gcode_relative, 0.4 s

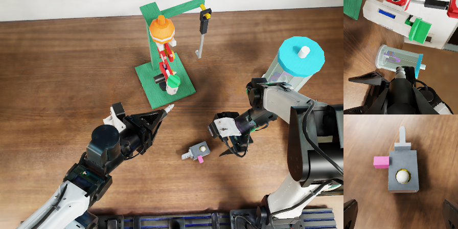R 230 -132 56, -23 65 -72, 94 33 0, 82. L 263 37 199, 67 -68 -28, 30 -10 95, 22. Camera -1 5 890, 36 0 -93, -4 -100 -1

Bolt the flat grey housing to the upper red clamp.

T1 G91 G1 X-0.7 Y0.5 Z-0.7 A-0.2 B0.1 C0.0 S81.7
T2 G91 G1 X0.0 Y0.0 Z0.0 A0.0 B0.0 C0.0 S0.0
